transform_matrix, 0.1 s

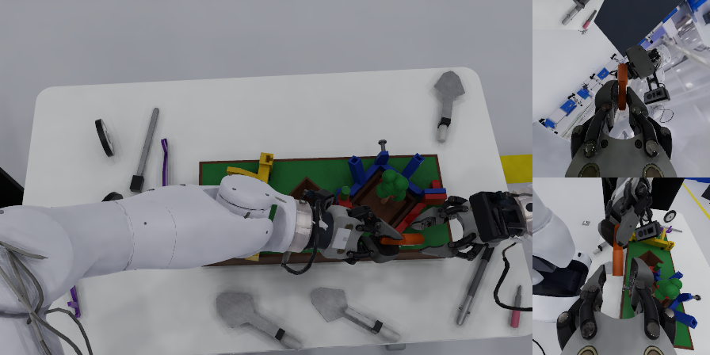R 364 -184 224, -7 96 -28, 99 9 6, 36. L 358 -137 240, -10 -95 -30, 68 -29 67, 11. Camera 139 72 1019, 39 -2 -92, -6 -100 0
right matrix: -0.084 0.994 -0.067 0.364 0.272 0.088 0.958 -0.184 0.959 0.062 -0.278 0.224; gripper: 0.036
left matrix: 0.724 0.682 -0.104 0.358 0.137 -0.289 -0.947 -0.137 -0.677 0.671 -0.303 0.240; gripper: 0.011

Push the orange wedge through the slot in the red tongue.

right matrix: -0.084 0.994 -0.070 0.363 0.269 0.090 0.959 -0.177 0.960 0.061 -0.275 0.223; gripper: 0.037
left matrix: 0.724 0.682 -0.104 0.358 0.137 -0.290 -0.947 -0.137 -0.676 0.671 -0.304 0.240; gripper: 0.000
